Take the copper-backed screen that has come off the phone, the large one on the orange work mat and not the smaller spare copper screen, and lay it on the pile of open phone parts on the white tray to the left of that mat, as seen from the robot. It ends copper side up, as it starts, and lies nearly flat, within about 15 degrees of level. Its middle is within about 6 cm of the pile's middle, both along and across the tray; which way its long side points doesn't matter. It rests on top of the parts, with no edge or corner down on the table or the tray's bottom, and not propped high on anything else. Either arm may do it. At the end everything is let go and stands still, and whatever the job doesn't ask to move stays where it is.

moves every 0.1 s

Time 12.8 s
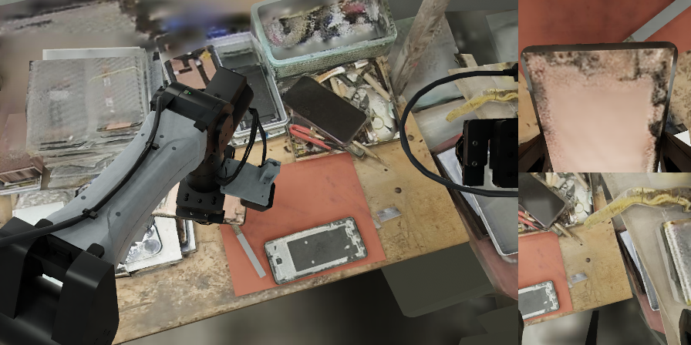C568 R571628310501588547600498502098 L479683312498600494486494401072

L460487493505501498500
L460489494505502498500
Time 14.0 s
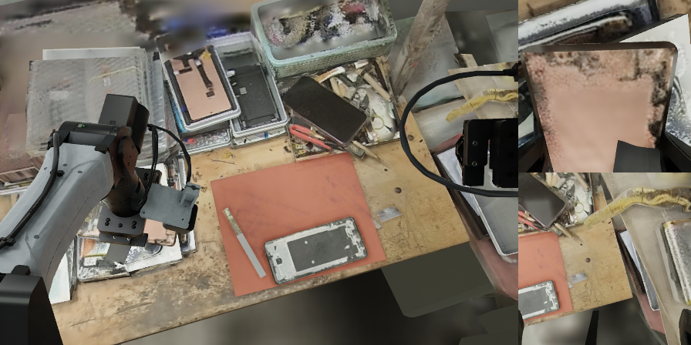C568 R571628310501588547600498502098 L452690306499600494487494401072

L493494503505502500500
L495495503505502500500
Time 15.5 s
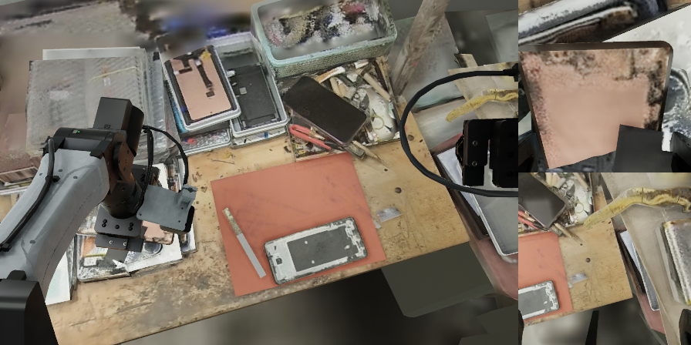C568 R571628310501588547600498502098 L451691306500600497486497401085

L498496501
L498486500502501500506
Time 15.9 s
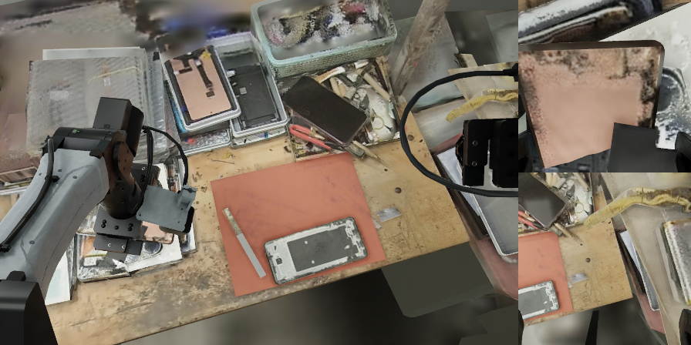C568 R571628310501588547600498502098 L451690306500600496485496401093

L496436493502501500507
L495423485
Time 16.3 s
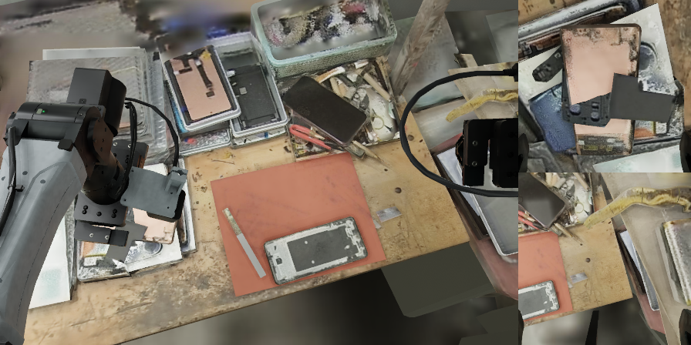C568 R571628310501588547600498502098 L451670306500600501485501401098

L495469476497501500500
L497486482496501500500
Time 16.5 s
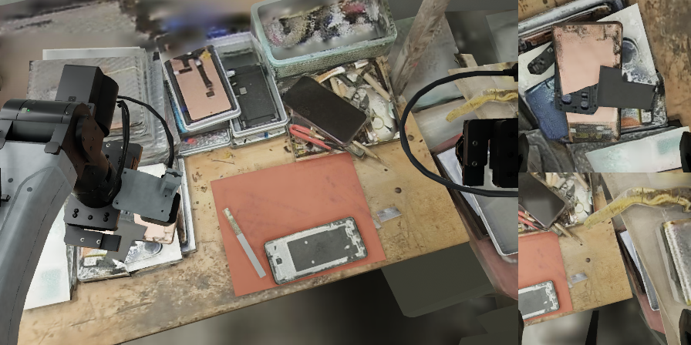C568 R571628310501588547600498502098 L450667303500600499485499401098

L498490489
L498490493
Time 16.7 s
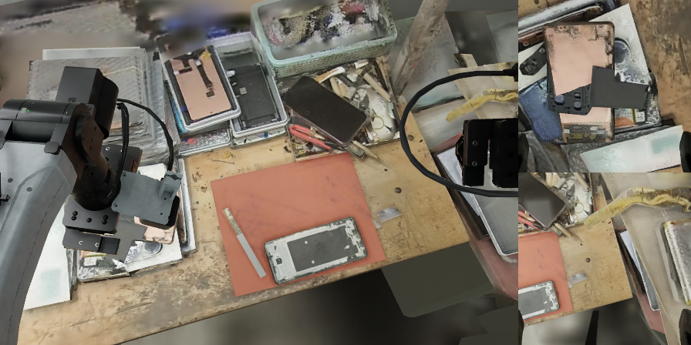C568 R571628310501588547600498502098 L450667302500600497485497401098

L498490495
L498490496
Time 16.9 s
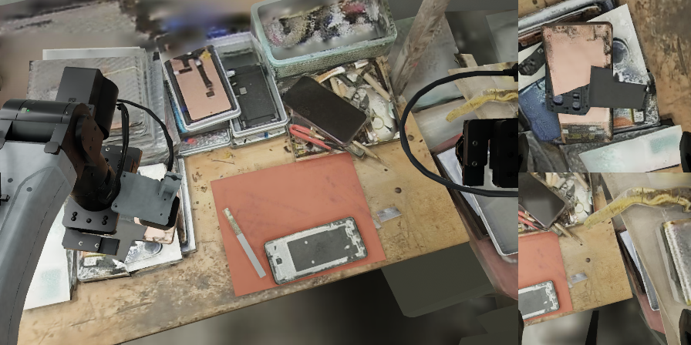C568 R571628310501588547600498502098 L450667302500600497485497401098

L498490496
L498490496
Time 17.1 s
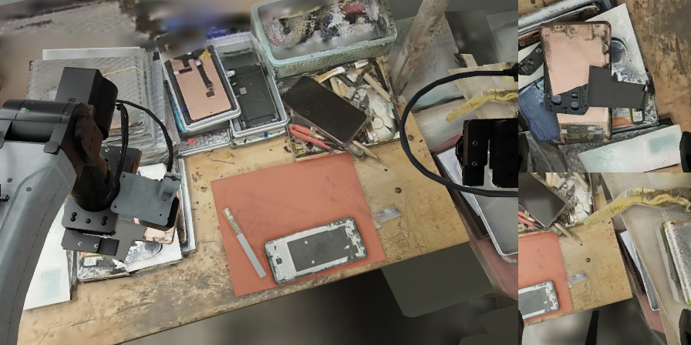C568 R571628310501588547600498502098 L450667301500600496485496401098

L499490497
L499490498
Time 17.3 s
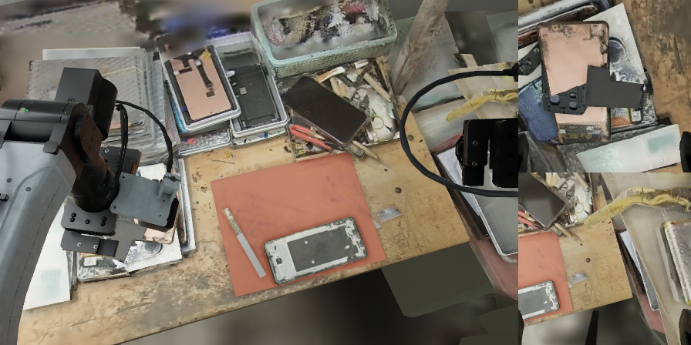C568 R571628310501588547600498502098 L450667301500600496485496401098

L499490499
L499490499
L499490499
L499490499
L499490499
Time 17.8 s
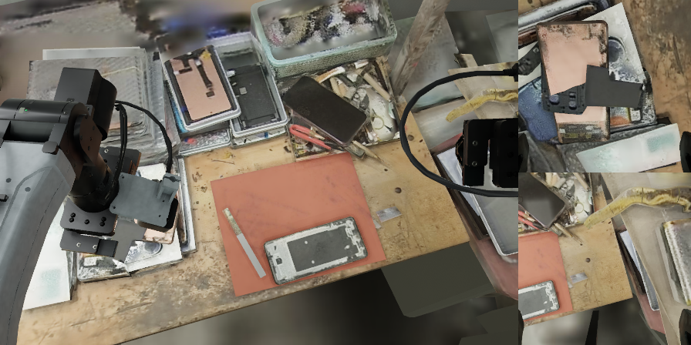C568 R571628310501588547600498502098 L450667301500600496485496401098

L500491499
L500494499
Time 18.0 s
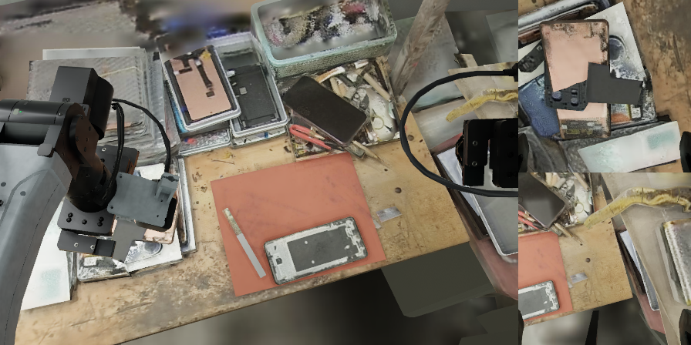C568 R571628310501588547600498502098 L449665301500600498485498401098

L500497500
hold
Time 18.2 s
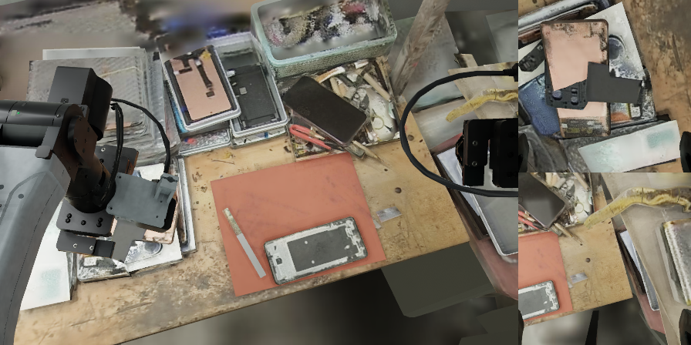C568 R571628310501588547600498502098 L449665301500600498485498401098

hold
hold
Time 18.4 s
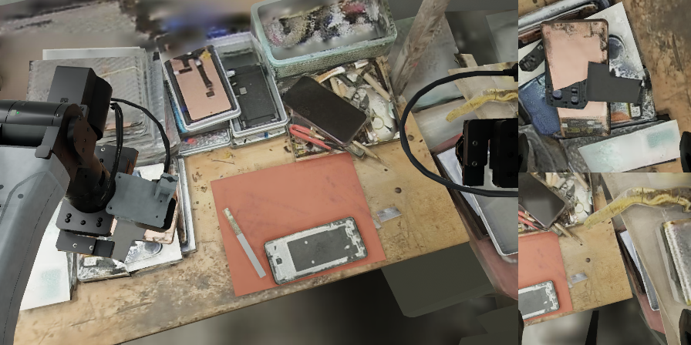C568 R571628310501588547600498502098 L449665301500600498485498401098

hold
hold
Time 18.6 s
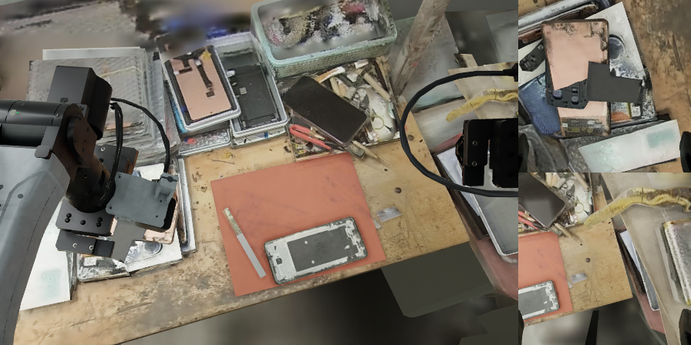C568 R571628310501588547600498502098 L449665301500600498485498401098

hold
hold
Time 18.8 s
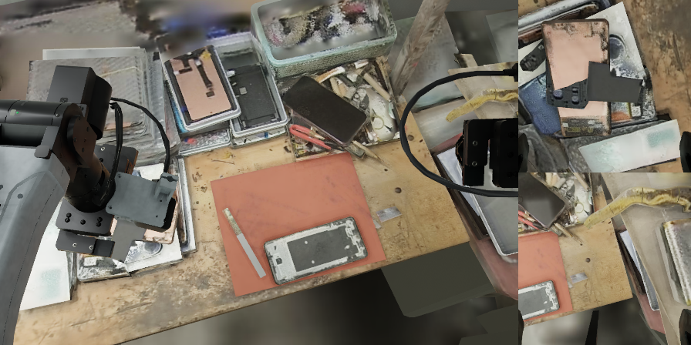C568 R571628310501588547600498502098 L449665301500600498485498401098

hold
hold
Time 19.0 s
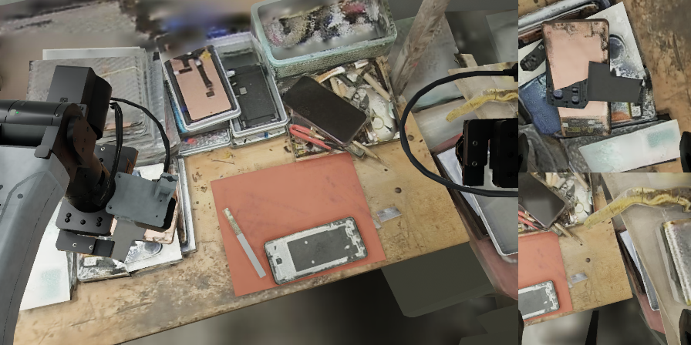C568 R571628310501588547600498502098 L449665301500600498485498401098

hold
hold
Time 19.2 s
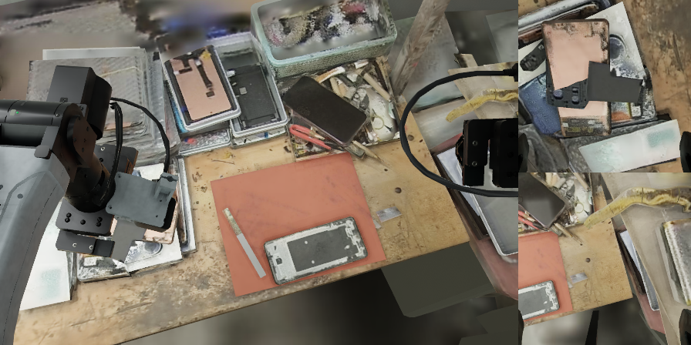C568 R571628310501588547600498502098 L449665301500600498485498401098

done
